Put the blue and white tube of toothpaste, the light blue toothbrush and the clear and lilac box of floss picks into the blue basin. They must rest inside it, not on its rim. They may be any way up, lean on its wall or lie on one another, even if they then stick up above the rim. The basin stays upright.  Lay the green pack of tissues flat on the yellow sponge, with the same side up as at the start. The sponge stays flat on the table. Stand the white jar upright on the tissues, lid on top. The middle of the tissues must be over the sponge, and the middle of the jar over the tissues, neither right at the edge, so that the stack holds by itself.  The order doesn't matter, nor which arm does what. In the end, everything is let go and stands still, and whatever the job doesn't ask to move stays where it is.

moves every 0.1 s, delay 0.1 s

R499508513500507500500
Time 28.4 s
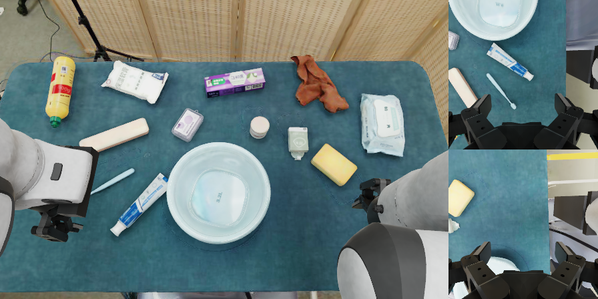C568 R560641264499600496491496401085e550551151 L436636278503600501493501400085e426553159

R499515525500513500500
R498521534500515499500
R498519534500516499500
R498512525501512500500
R498513524500511500500
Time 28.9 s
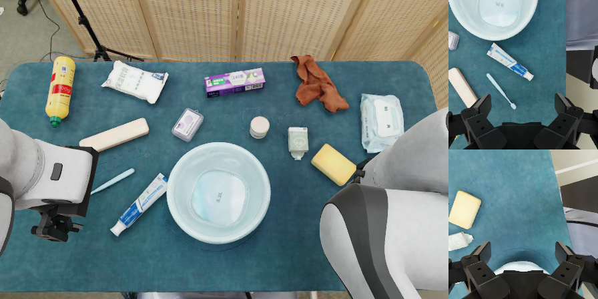C568 R559648277499600497467497406085e550546166 L436636278503600501493501400085e426553159

R499516527500514500500
R497519533500515499500
R498519533500515500500
R498517531501515500487
R498518530501515499487
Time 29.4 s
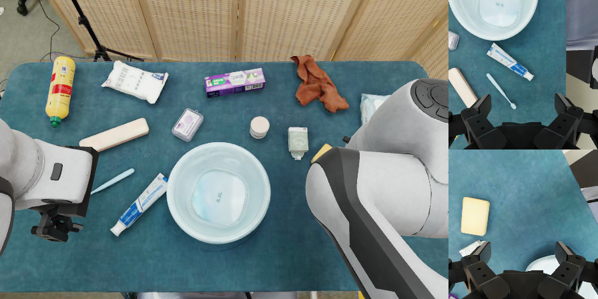C568 R559657291499600497443497418083e551544185 L436636278503600501493501400085e426553159

R498520530500515499490
R498520531500515499500
R499519532500515500500
R499519531500515499500
R498519530500515499500
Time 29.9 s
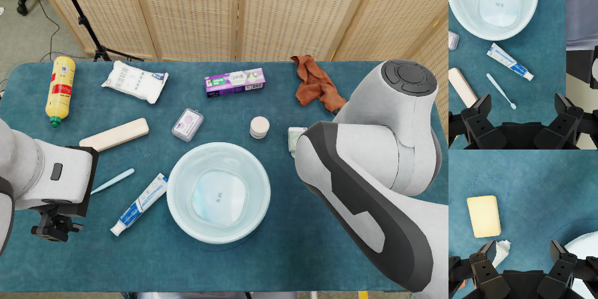C568 R558667307499600498422498438072e554547204 L436636278503600501493501400085e426553159

R498520531501515499500
R498520530500515500500
R498521530500515499500
R499521530500515499500
R498522529501515499500
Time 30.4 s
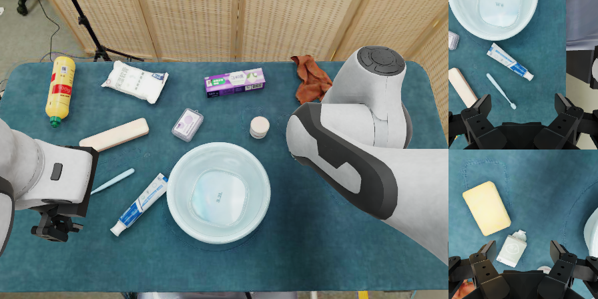C568 R557678322499600499407499463072e557553221 L436636278503600501493501400085e426553159

R499522528500515500500
R499522527500514499500
R499513517500508499500
R499512513500507499500
R500512513501509500500
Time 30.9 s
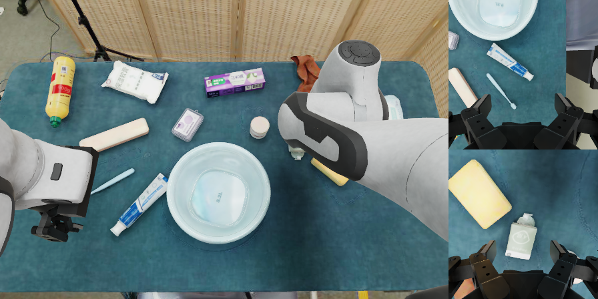C568 R557688333500600499401499486072e558562234 L436636278503600501493501400085e426553159

R500516516501508500500
R499514511500506500500
R499508507500505500500
R499507505500504500500
R499509504500503500500
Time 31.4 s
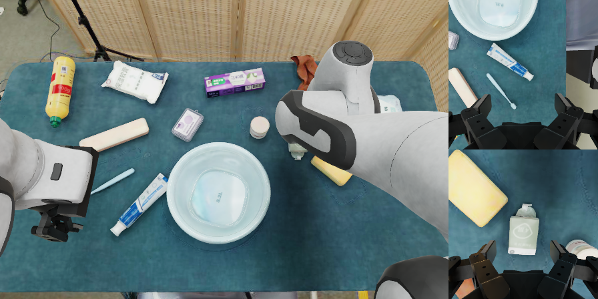C568 R557693338500600500400500498072e557566239 L436636278503600501493501400085e426553159

R499509505500503500500
R500507505500504500500
R500507504500504500500
R499508504500503499500
R499505503
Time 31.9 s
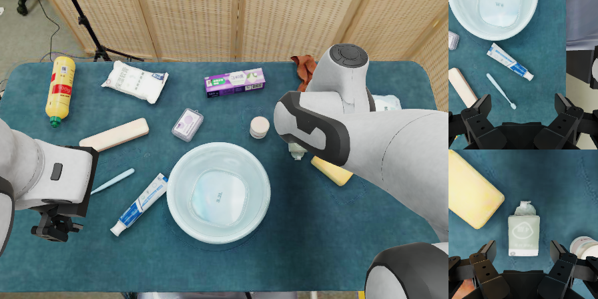C568 R557697340500600500400500505072e557568242 L436636278503600501493501400085e426553159

R500502502
hold
hold
hold
hold
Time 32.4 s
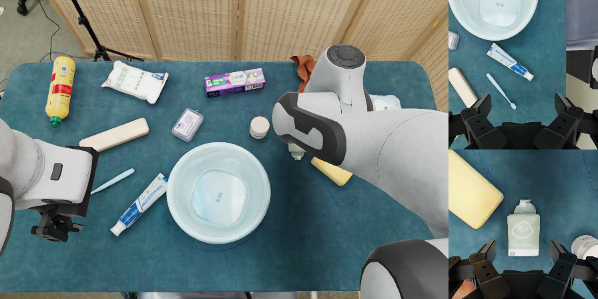C568 R557698340500600500400500505072e556569243 L436636278503600501493501400085e426553159

R499511501
R499520500
R500520501
R501514501
R501508501
R500511500
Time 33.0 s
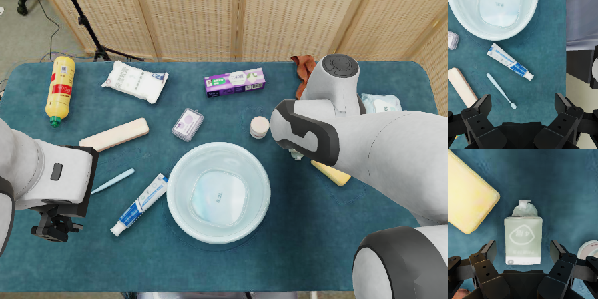C568 R557705340500600500400500505072e557573246 L436636278503600501493501400085e426553159

R500512501
R501508501
R501506501
R500507501
R500507501
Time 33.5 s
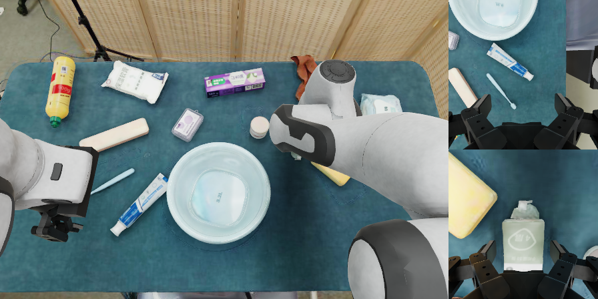C568 R557710340500600500400500505072e556575247 L436636278503600501493501400085e426553159

R500504501
R501501500
R500501500500500500460
R500502500500500500460
R500502500500500500460
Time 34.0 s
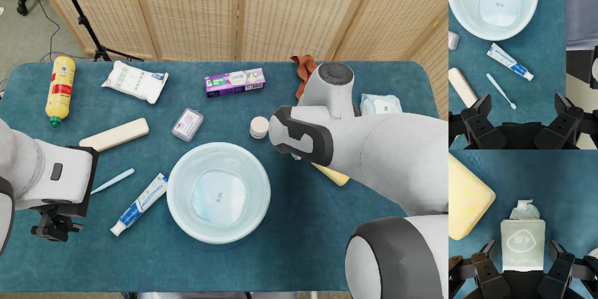C568 R556711340500600500400500505064e556576248 L436636278503600501493501400085e426553159

R500501500500500500460
R501501500500500500460
R500501500500500500460
R500501500500500500460
R501487500500500500460
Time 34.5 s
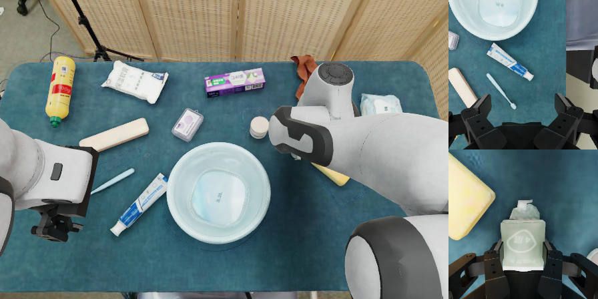C568 R556711340500600500400500505048e556575248 L436636278503600501493501400085e426553159

R501473500
R504469495500496500490
R506477491499492501490
R505494493499495501490
R502500498
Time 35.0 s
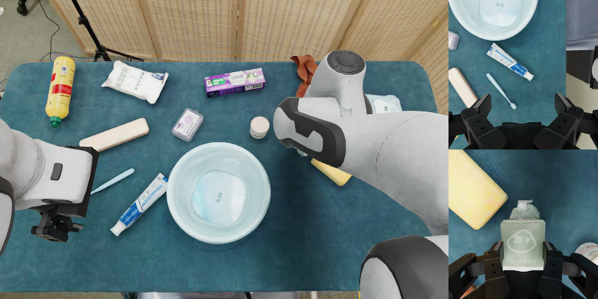C568 R558701339500600500400500499048e557570243 L436636278503600501493501400085e426553159

R498500500
hold
hold
hold
R506496494500493500490
R513492489500485500490
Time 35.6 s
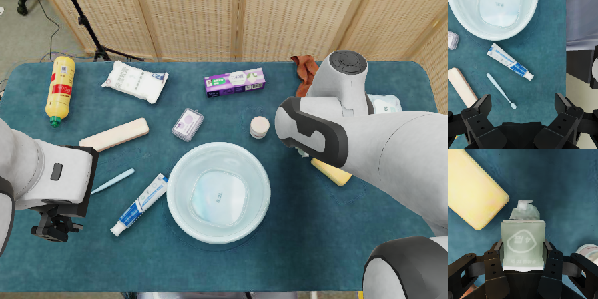C568 R559701339500600500400500496048e558569242 L436636278503600501493501400085e426553159

R518490483500482500490
R518493483500481500490
R517498483500481500490
R517500484501481501490
R519499483501481501490
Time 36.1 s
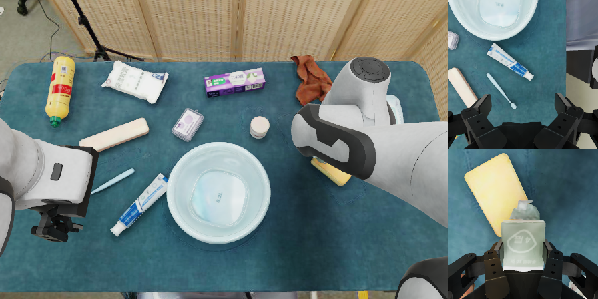C568 R567698331500600499407500462048e562565237 L436636278503600501493501400085e426553159

R518500483500481500490
R517501483500481500490
R516503484501481500490
R510502490501489500490
R508504492500494500490
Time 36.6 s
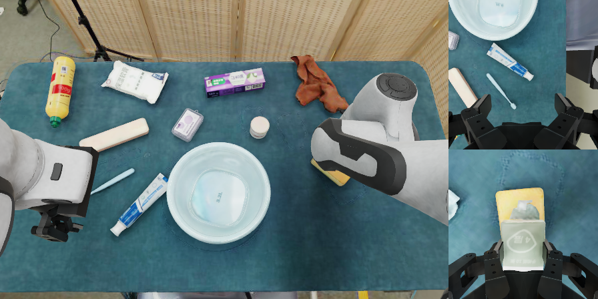C568 R577699323500600500425500434048e567562233 L436636278503600501493501400085e426553159

R506505493500494500490
R510507491500495500490
R506508495
R500508499
R498508501
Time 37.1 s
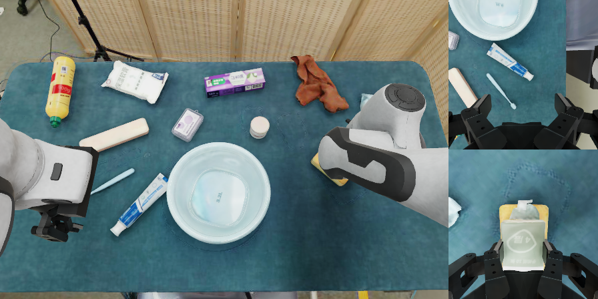C568 R580701320500600500430500428048e568562233 L436636278503600501493501400085e426553159

R501508500
R501507500
R501508500
R500505501
R500502501
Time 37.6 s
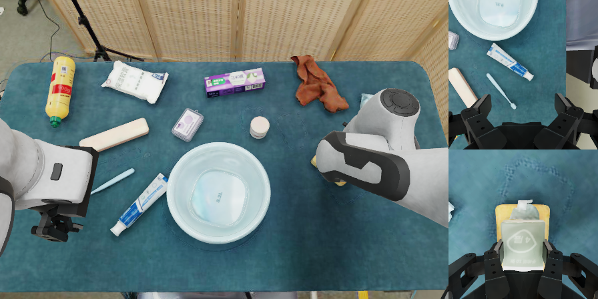C568 R580705319500600500430500428048e569564234 L436636278503600501493501400085e426553159

hold
hold
hold
hold
R500500499500500500523
R500499499500500500523
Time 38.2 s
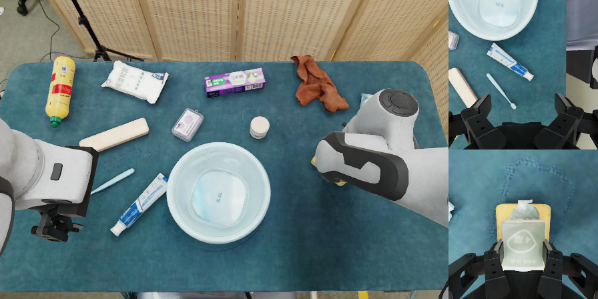C568 R580705320500600500430500428048e569564235 L436636278503600501493501400085e426553159

R500499500500500500523
R500499500500500500516
R500500499500500500508
hold
hold
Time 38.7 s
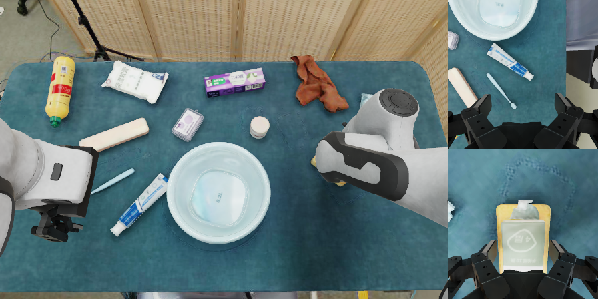C568 R580705320500600500430500428070e569564234 L436636278503600501493501400085e426553159

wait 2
R500486500
R499472501
R490471504
R481482508
R472496513
R470497517
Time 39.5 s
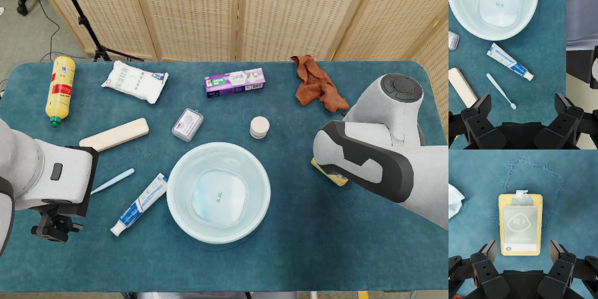C568 R575695322501600500431501428070e566560230 L436636278503600501493501400085e426553159

R470495518
R470497518499500501505
R471499517499500500505
R470501518
R469500518
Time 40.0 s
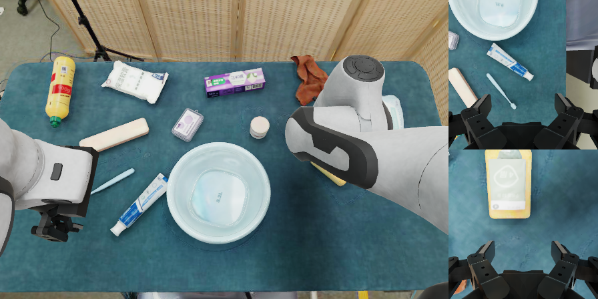C568 R559693331500600500431500428075e561563235 L436636278503600501493501400085e426553159

R470500518
R471501517
R471501517
R470501518
R472500517
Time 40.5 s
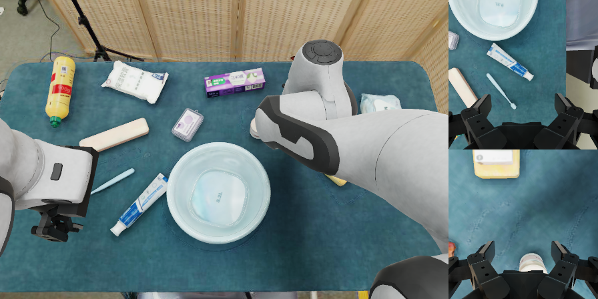C568 R542693340500600500431500428075e556567240 L436636278503600501493501400085e426553159

R483501511
R488501508
R489501508
R485501509
R486501507
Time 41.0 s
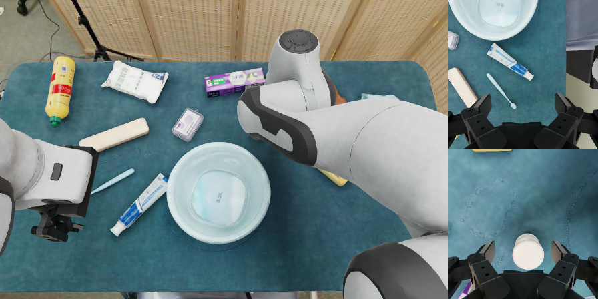C568 R533693345500600500431500428075e553571244 L436636278503600501493501400085e426553159

R492501506
R494500505
R494501504
R493501504
R493501504
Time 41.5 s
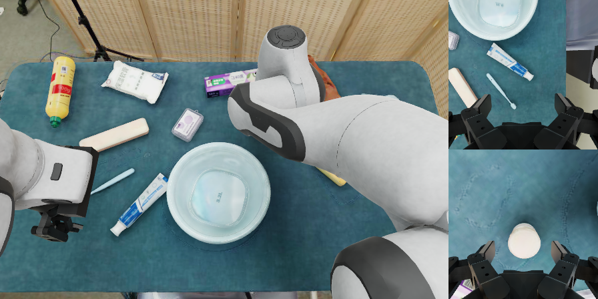C568 R529693348500600500431500428075e551573246 L436636278503600501493501400085e426553159

R494500504
R497500503
hold
hold
hold
